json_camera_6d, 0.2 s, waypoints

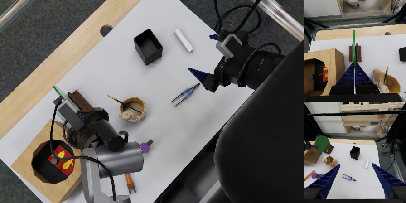R 129 -126 792, -70 -35 63, 55 -82 15, 103. L -205 41 876, -44 -33 83, 72 -68 12, 5. Camera 995, 0 -16 -99
{"right": {"position": [0.129, -0.126, 0.792], "rotation": [-0.464, -0.445, -0.766, 0.549, -0.823, 0.145], "gripper": 0.103}, "left": {"position": [-0.205, 0.041, 0.876], "rotation": [-0.528, -0.655, -0.540, 0.724, -0.680, 0.116], "gripper": 0.005}}

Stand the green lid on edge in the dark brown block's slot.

{"right": {"position": [0.129, -0.126, 0.792], "rotation": [-0.464, -0.445, -0.766, 0.549, -0.823, 0.145], "gripper": 0.103}, "left": {"position": [-0.204, 0.041, 0.880], "rotation": [-0.526, -0.656, -0.542, 0.725, -0.679, 0.117], "gripper": 0.000}}
